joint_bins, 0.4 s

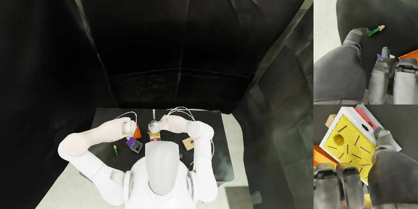R joints 107 -6 -54 73 -132 -29 10, 490 37 79, 49 7 -87, 15 -99 0, 80, tips -59 -52 201, -57 -150 200, -22 -78 97, -3 -80 91, 16 -85 80. L joints 149 -44 -60 121 -126 36 33, 356 277 245, 7 77 -63, 49 -58 -65, 44, tips -48 71 197, -46 125 198, -25 78 97, -3 80 93, 15 86 83. Camera -113 10 1352, 56 0 -83, 0 -100 -1

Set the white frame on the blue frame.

141 124 131 138 134 131 135 97 128 128 128 128 128 128 128 128 128 128 128 128 128 128 128 128 128 128 128 128 128 128 120 128 128 128 128 128 128 128 128 128 128 128 128 128 128 128
